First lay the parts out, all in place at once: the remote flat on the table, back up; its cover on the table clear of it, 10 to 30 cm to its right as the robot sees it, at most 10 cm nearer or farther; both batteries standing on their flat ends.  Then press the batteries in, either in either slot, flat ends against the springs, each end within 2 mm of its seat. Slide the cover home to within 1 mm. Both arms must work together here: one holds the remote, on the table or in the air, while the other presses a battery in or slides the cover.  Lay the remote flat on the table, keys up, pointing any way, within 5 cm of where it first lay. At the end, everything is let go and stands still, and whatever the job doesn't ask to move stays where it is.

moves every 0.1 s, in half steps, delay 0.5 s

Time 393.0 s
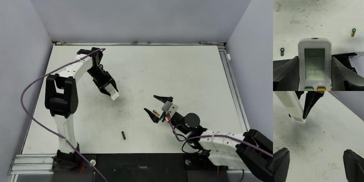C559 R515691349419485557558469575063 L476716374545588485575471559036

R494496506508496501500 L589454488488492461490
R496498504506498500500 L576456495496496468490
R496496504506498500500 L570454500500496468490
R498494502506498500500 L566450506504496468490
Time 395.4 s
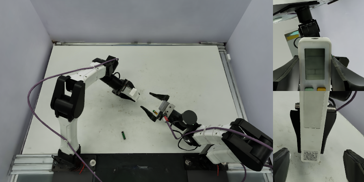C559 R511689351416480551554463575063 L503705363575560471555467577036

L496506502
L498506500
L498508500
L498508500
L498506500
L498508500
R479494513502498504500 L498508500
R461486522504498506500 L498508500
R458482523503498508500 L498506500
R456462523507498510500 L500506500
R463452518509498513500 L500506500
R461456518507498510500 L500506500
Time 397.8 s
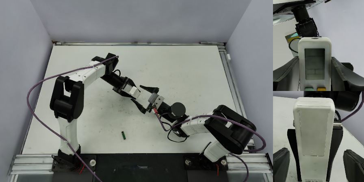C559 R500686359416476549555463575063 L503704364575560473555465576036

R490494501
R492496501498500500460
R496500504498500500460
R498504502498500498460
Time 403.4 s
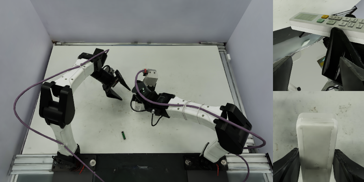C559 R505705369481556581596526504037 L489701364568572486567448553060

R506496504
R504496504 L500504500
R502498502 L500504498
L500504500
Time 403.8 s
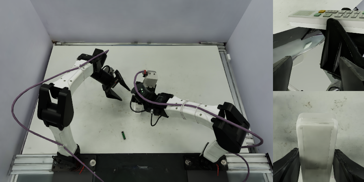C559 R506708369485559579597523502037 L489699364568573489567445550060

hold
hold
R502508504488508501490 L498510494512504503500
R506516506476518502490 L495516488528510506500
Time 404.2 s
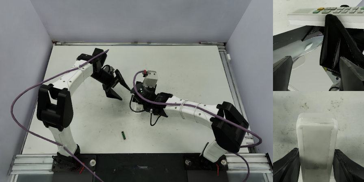C559 R507708369486559580597523500037 L489699364568573489567444549060

R507526508464528504490 L493520482542514509500
R512540501454532505490 L493510486554518509500
R517552489448532503490 L494506496562518510500
R519556481444532502490 L494510502563518510500
R519556479442532502490 L492516503562518510500
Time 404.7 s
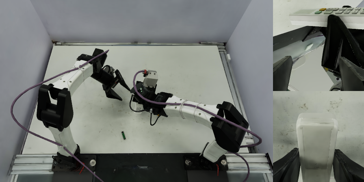C559 R507707371489560579597523496037 L489702362567574490568445547060

R519554477442532504490 L492518503562518510500
R520552473442532504490 L494514508563518510500
R520552471442532504490 L494512508563518510500
R518554469440532504490 L495510510563518510500
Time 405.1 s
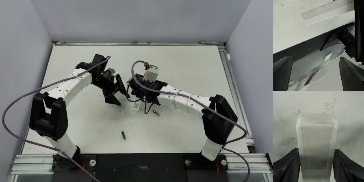C559 R508710375500573569594524475037 L488704357563578501575439527060

R516554469440534504490 L495510512564516508500
R516566467438534504490 L495510514564516508500
R516572463438534504490 L495508514566516508500
R513586459448526503490 L497504516566516508500
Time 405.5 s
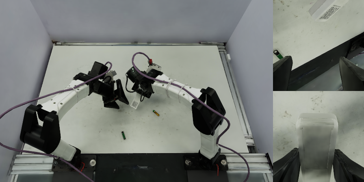C559 R510715378508586551587519455037 L486708353560579515580439503060

R511596457458518501490 L499504516566516508500
R505570456472508502490 L500496524552510505500
R501546460478504503490 L500496524552510505500
R498526466484502503490 L501494522554510505500
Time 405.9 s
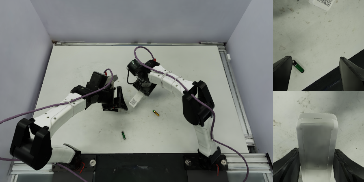C559 R511723380512595530577510437037 L484711350558576528581445480060

R496516472488500503490 L501500512560514506500
R498516474488500501490 L501498510562516506500
R500516472488500501490 L503496516564514506500
R502516474488500499490 L505494520566514506500
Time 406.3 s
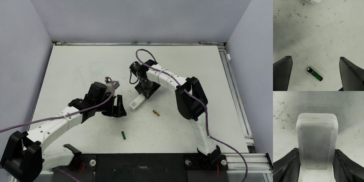C559 R513732378514598517572502431037 L483714348558571539581454463060

R503514478490500499490 L510496525566514506500
R503508486494500500490 L516496529568514504500
R505504490 L527494546556508502500
R504502494 L533488554542504497500
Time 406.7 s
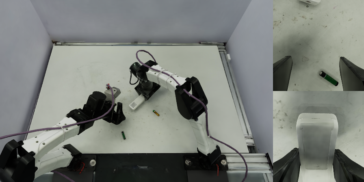C559 R512733377512598515572502430037 L482718344560563550578470445060

L536480560530498494500
L533476554525498492500
L531474546523498489500
L530474540519498489500
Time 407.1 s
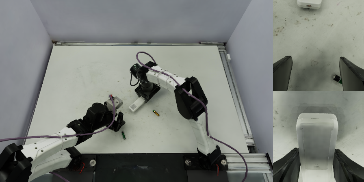C559 R512734375512599512571500430037 L483723343562555556573487432060

L528476536517498491500
L526478534515498491500
L526480534515498491500
L526478534515498491500
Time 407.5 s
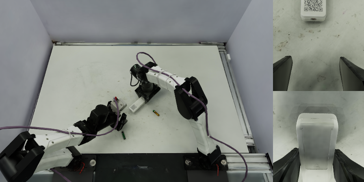C559 R512735375512599511571499430037 L486725348562550560571496430060

L522476529513496491500
L518472527513496491500
L516470525511496491500
L515472523510496493500
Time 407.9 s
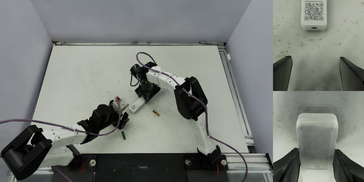C559 R513735375512599511571499430037 L488727350563548561570498429060

L513474521508496493500
L513476521508496495500
L513476521506498494500
L511480517506498494500
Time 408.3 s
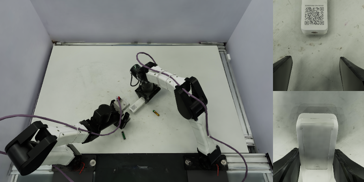C559 R513735374512599511571499430037 L489727351563546562570499429060

L509484511504500496500
L502492504
hold
hold
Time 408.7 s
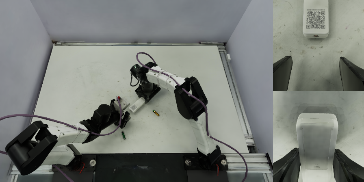C559 R513735374512599511571499430037 L490726352563545563571499430060

hold
hold
L513516515498500500496
L526526526
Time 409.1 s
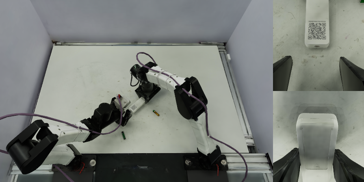C559 R513735374512599511571499430037 L491723354564542564571500430060

L528526528
L528520526
L528504526506500494500
L530502528506500494500
L525504524504500494500
L519502517504500496500
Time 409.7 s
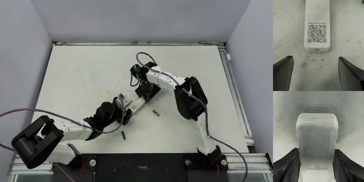C559 R513735375513599511571499430037 L493728356563546563571500430057

L517502515
L515504513
L515506513
L513508511
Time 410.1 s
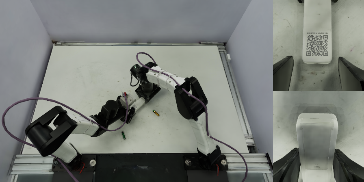C559 R513735375513599511571499430037 L497730360563545563571500430057

L511506509
L508502504
L504500502
hold
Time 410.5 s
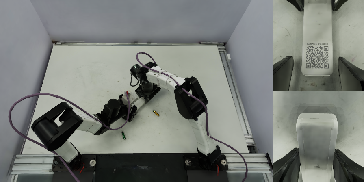C559 R513735375513599511571499430037 L499731362563544564571500430057

hold
hold
hold
L502502498500500500460
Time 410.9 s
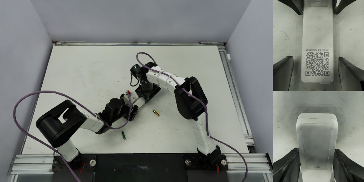C559 R513735375513599511571499430037 L500732363564543564571500430057

L500502498500500500460
L500502498500500500460
L498502500500500500464
L498502500500500500464
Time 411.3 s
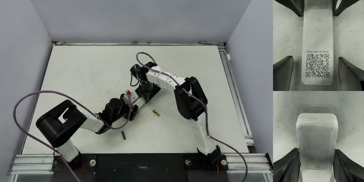C559 R513735375513599511571499430037 L500731363564542564571500430057

L498502500500500500464
hold
hold
hold
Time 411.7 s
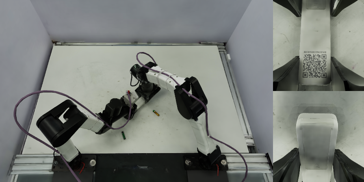C559 R513735375512599511571499429037 L500731363564542564571499430036

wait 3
R500500498498498500521
R500498498498498500521
R500498498498498500520
R496498502
R492500505
R492500507
R492498507
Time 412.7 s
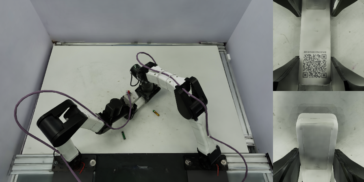C559 R513735375513599511571499430045 L500731363564542564571500430036

R492500507
R492498507
R492480507 L498508498
R494460506 L500514498
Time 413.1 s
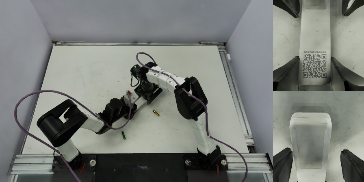C559 R514735374514599510572497430056 L500731363564542564571500429036

R498444502 L500518498
R504436494 L500520500
R509452489 L500510500
R511470485496500496500 L502508502
R513488485496500496500 L500514500
R515496485501500508500 L500512500
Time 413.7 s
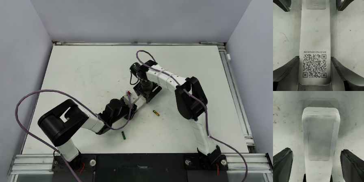C559 R512731376512599512572500430056 L500733363564543564571500429036

R517498485507500520500 L498512498
R515498485512498533500 L496512496
R504490500519498543500 L494512496
R495490514525498550500 L496512496
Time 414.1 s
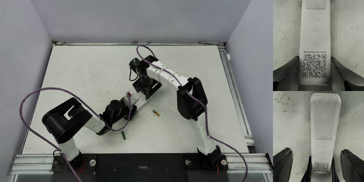C559 R512725376512599512572500430056 L500735363564541564571500429036

R489496515527498550500 L496512496
R487504515525496548500 L496512496
R483504517523496544500 L496512496
R481500521522496537500 L494512496
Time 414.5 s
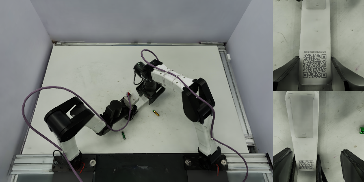C559 R516726370504599512572505430056 L501735364565540565571500429036

R481502521516496527475 L494512496
R481504519513496519475 L494510496
R485508517511498513482 L496510494
R491510511507498508500 L496510494
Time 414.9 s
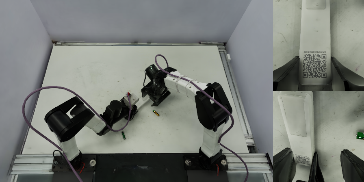C559 R518728369485597519568524431056 L501735364565540565571500429036

R496510506506500506500 L496510494
R498506506504500504500 L494510496
R500506504 L496510496
R500506502 L496510496
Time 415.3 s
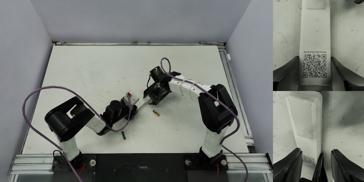C559 R516728371476594524566534433032 L501735364565540565571500429036

R500506502 L496510496
R500506502 L496510496
L496510496
L496510496
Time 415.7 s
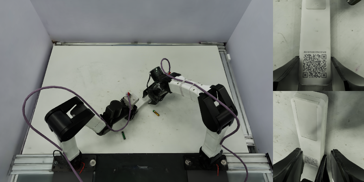C559 R516729372475594525566535434032 L501735364565540565571500429036

L496510496
L496508496
L496508496
L496508496
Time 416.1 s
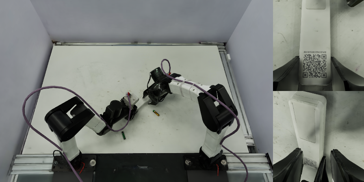C559 R516730372474593525566536434032 L501735364565540565571500429036

L496508496
L496508496
L496506498
L498504498
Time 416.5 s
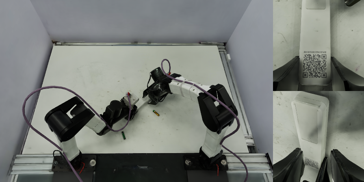C559 R516730372474593526565537434032 L501735364565540565571500429036

L498504498
L498504498
L498504498
L498504498
L498504498
L498504498
L498504498
L498504498
L498504498
R502508502 L498504498
R504516504 L498504498
R506524506 L498504498
R505530512 L498504498
R501532516 L498504498
R499534516 L498504498
R499538512500498500500 L498504498
R499544510 L498504498
R499546510 L498504498
R499546510 L498504498
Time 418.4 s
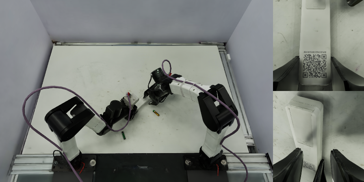C559 R517731373474593526565537434032 L501735364565540565571500429036

R499540508 L498504498
R500534506 L498504498
R498528506 L498504498
R498526504 L498504498
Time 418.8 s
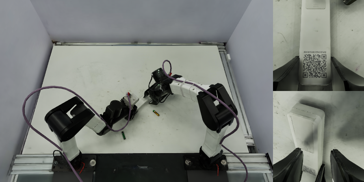C559 R517733374473592527566538435032 L501735364565540565571500429036

R500526502 L498504498
R500524502 L498504498
R502524500 L500504498
R504524498496500496500 L500504498
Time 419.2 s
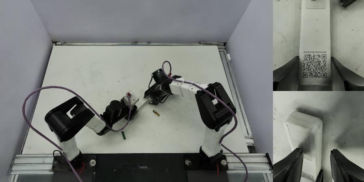C559 R518735375473592527566538435032 L501735364565540565571500429036

R504524498496500494500 L500504496
R506524496496500494500 L500504496
R506522496496502494500 L502504496
R506524496496502494500 L502504496
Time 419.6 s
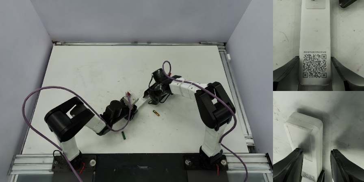C559 R517735375471592527565540436032 L500735364563540566572500431036

R506524496496502494500 L502504496
R506522496496502494500 L502504496
R506522496496502494500 L502504496
R508522501496502494500 L497504492
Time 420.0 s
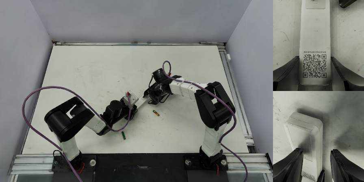C559 R516735375470591527565540436032 L500735364563540566572500431036

R510520505496502494500 L493504488
R509520509496502494500 L489504483
R513518513497502492500 L485504479
R517518513497502490500 L489504481
R521518513499504488500 L491502481500506500490
R525518512499506488500 L493500480500508498490
R527518510499508486500 L495502480500508498490
R527518512499508486500 L497500482500508498490
R527518510499508486500 L501500488500508498490
